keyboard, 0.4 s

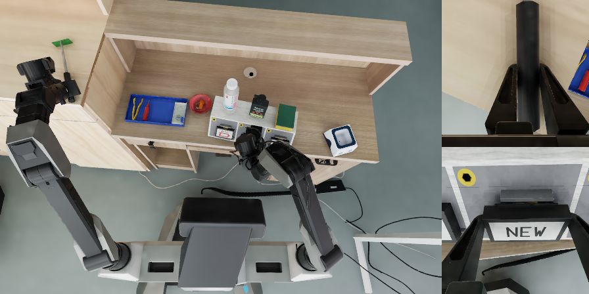R 141 955 376, 15 60 78, 98 2 -20, 76. L -506 745 470, -20 75 64, 95 0 30, 20. Camera 1018, 1 94 33, 100 -1 0

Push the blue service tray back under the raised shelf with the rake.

R> a1 f2 w2 k4 j1 x41 L> a1 r1 x20
